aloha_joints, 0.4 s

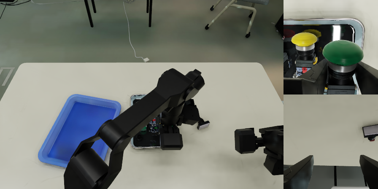R joints -26 70 47 -33 -19 155, 301 -337 129, 62 5 -78, -8 100 0, 55. L joints -45 137 130 -82 0 46, 335 -78 84, 3 -2 -100, -100 0 -3, 26. Camera 69 7 649, 58 0 -81, 0 -100 0
[-0.778, 2.383, 2.271, -1.425, -0.005, 0.796, 0.31, -0.462, 1.213, 0.821, -0.578, -0.327, 2.700, 0.64]

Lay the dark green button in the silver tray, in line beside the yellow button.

[-0.781, 2.405, 2.266, -1.418, -0.009, 0.788, 0.00, -0.462, 1.213, 0.821, -0.578, -0.327, 2.700, 0.65]
